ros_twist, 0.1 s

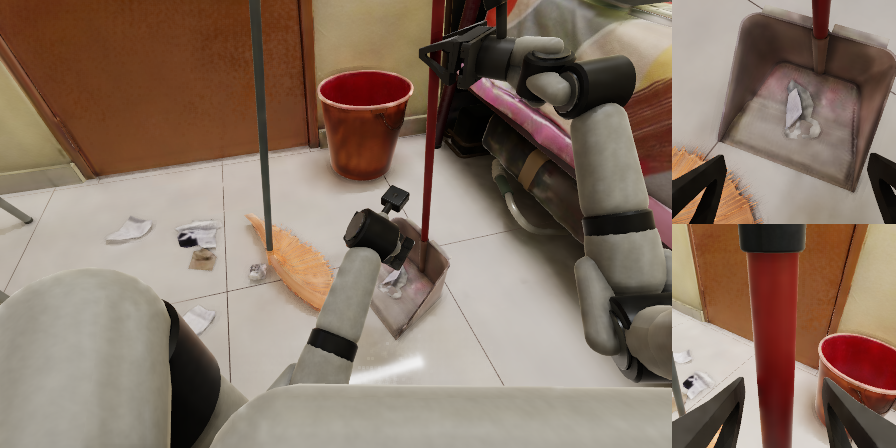R 659 -100 596, 71 69 -12, 70 -71 8, 49. L 532 -43 239, 48 -36 -80, -60 -80 0, 89. Base. Camera 64 56 798, 69 1 -73, 1 -100 0

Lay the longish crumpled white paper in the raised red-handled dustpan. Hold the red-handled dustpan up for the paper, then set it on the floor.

right_twist: {linear: {x: 0.000, y: 0.000, z: 0.000}, angular: {x: 0.00, y: 0.00, z: 0.00}}
right_gripper: {position: 0.050}
left_twist: {linear: {x: 0.000, y: 0.000, z: 0.000}, angular: {x: 0.00, y: 0.00, z: 0.00}}
left_gripper: {position: 0.090}
cmd_vel: {linear: {x: 0.000, y: 0.000}, angular: {z: 0.00}}
